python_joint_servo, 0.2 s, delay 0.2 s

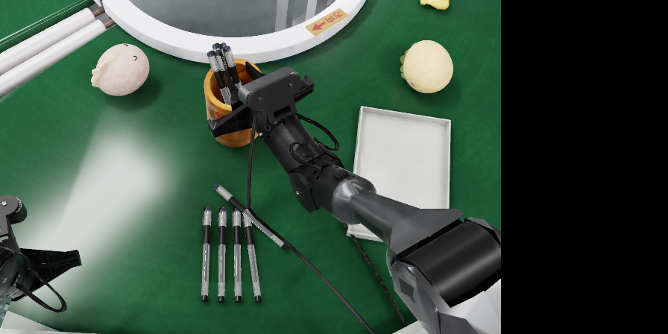R joints 28 123 -73 1 -38 1, 516 -4 147, 86 49 -14, -49 87 0, 33. L joints -14 75 -36 13 46 -38, 227 286 76, 23 12 -97, -30 95 5, 9. Camera 7 -9 850, 45 -1 -89, 0 -100 2
right.servo_j([0.493, 2.154, -1.268, 0.009, -0.669, 0.016])
right.gripper.move(0.033)
left.servo_j([-0.246, 1.309, -0.628, 0.230, 0.801, -0.658])
left.gripper.move(0.009)

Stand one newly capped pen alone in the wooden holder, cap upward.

right.servo_j([0.494, 1.925, -1.069, 0.012, -0.613, 0.009])
right.gripper.move(0.029)
